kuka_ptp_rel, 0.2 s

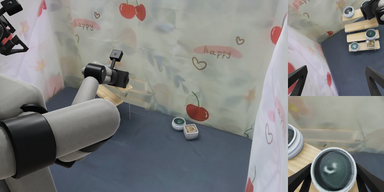R joints 14 -34 -30 -104 -30 59 10, 570 78 235, 81 10 -57, 12 -99 0, 62. L joints -152 100 -117 -134 89 56 7, 272 257 492, 76 2 -65, -31 -86 -39, 89. Camera -208 -458 818, 71 39 -58, 48 -88 0

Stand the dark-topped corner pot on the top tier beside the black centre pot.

R: PTP_REL {A1 0.13, A2 0.05, A3 0.12, A4 0.30, A5 0.03, A6 -0.56, A7 0.00}
R: GRIP(21.3)
L: GRIP(89.7)
